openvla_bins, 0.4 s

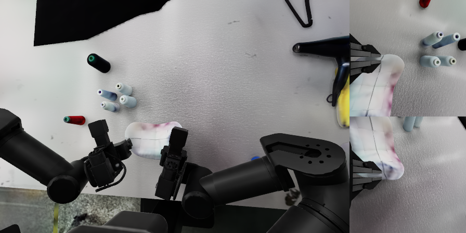R 6 108 655, 11 -29 95, 97 24 -4, 9. L -191 106 689, 8 -18 98, 94 -30 -13, 9. Camera 792, -16 -7 -98

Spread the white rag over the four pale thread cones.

126 127 124 127 128 128 0 126 127 123 128 128 128 0
